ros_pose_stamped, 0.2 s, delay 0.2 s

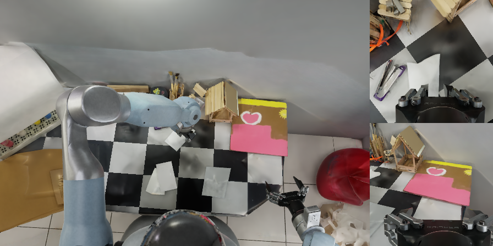R 291 -339 125, 77 19 -61, 25 -97 0, 104. L 443 20 40, 0 0 -100, -59 -81 0, 31. Camera 79 8 1233, 34 1 -94, 7 -100 2
right_pose: {position: {x: 0.2909, y: -0.3394, z: 0.1248}, orientation: {x: -0.889, y: -0.111, z: -0.441, w: 0.054}}
right_gripper: {position: 0.1036}
left_pose: {position: {x: 0.4431, y: 0.0195, z: 0.0404}, orientation: {x: -0.950, y: 0.311, z: -0.001, w: 0.001}}
left_gripper: {position: 0.0311}

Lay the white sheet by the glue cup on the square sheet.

left_pose: {position: {x: 0.4422, y: 0.0178, z: 0.0345}, orientation: {x: -0.949, y: 0.314, z: -0.001, w: 0.000}}
left_gripper: {position: 0.0297}
